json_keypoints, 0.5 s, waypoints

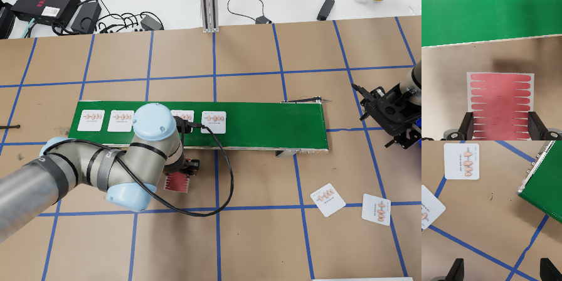R 464 -413 169, -1 1 -100, 88 48 0, 83. L 407 106 64, 0 0 -100, -14 -99 0, 60. Camera 173 -22 811, 41 4 -91, -2 -100 -5
{"right": {"points": [464.7, -414.4, 289.4, 418.8, -438.2, 169.5, 508.6, -388.6, 169.2]}, "left": {"points": [406.5, 106.0, 184.3, 400.9, 66.8, 64.3, 412.3, 145.5, 64.4]}}

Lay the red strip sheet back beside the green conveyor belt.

{"right": {"points": [464.7, -414.4, 289.4, 418.8, -438.3, 169.5, 508.8, -388.7, 169.2]}, "left": {"points": [352.1, 266.9, 170.2, 366.3, 235.7, 50.2, 338.1, 298.7, 50.3]}}
